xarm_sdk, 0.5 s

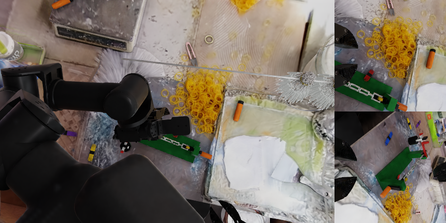R 152 -194 110, 17 80 -57, 98 -21 0, 29. L 246 119 176, 38 -7 -92, -66 -71 -22, 29. Camera 144 18 1229, 12 11 -99, 67 -74 0
right.set_servo_cartesian([151.8, -193.8, 110.3, 179.8, -54.9, 77.9])
right.set_gripper_position(231)
left.set_servo_cartesian([246.4, 118.5, 175.9, -166.5, -18.5, -47.2])
left.set_gripper_position(231)

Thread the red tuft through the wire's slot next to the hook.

right.set_servo_cartesian([151.7, -193.9, 110.2, 179.8, -54.9, 78.0])
right.set_gripper_position(240)
left.set_servo_cartesian([263.4, 133.2, 144.7, -166.4, -5.8, -95.5])
left.set_gripper_position(242)
